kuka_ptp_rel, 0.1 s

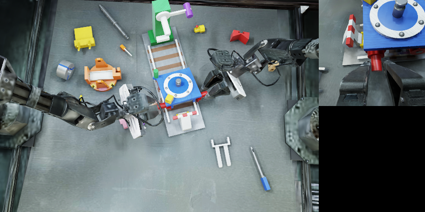R joints -44 11 48 -96 -54 57, 89 -121 46, -43 72 -55, 90 33 -28, 17. L joints -6 14 46 -43 -38 25, 40 14 52, 32 -83 -47, 94 34 4, 16. Camera -184 7 948, 25 1 -97, 5 -100 1

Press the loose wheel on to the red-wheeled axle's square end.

R: PTP_REL {A1 0.26, A2 0.08, A3 0.05, A4 0.66, A5 0.09, A6 -0.54}
R: GRIP(13.5)
L: PTP_REL {A1 0.24, A2 -0.05, A3 -0.13, A4 0.14, A5 0.10, A6 0.03}
L: GRIP(0.0)
